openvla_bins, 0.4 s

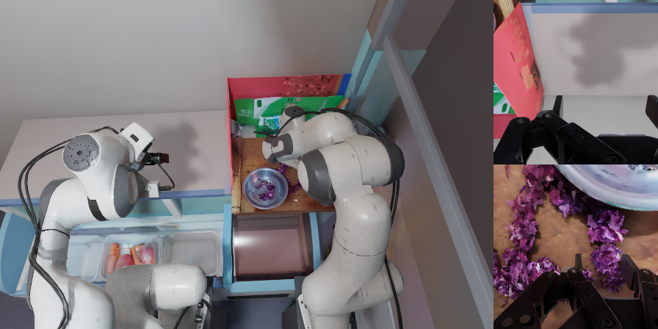R 175 -2 1268, 3 53 85, -88 -39 28, 46. L -296 -11 863, 2 3 100, -100 5 2, 87. Camera 1136, -2 -51 -86

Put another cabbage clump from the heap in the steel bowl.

128 132 135 129 129 127 135 128 128 128 128 128 128 254
